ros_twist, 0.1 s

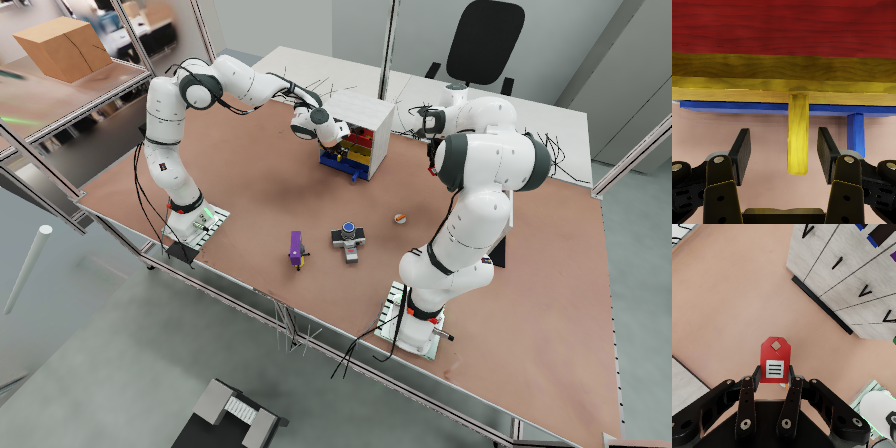R 521 -401 236, 0 -9 -100, -72 -69 6, 48. L 527 51 148, 47 -1 -88, -2 -100 0, 54. Camera -466 -403 1069, 53 25 -81, 43 -90 0

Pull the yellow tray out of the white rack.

right_twist: {linear: {x: 0.076, y: -0.101, z: 0.019}, angular: {x: -0.02, y: -0.03, z: -0.26}}
right_gripper: {position: 0.008}
left_twist: {linear: {x: 0.005, y: -0.001, z: 0.005}, angular: {x: 0.00, y: 0.00, z: 0.00}}
left_gripper: {position: 0.054}
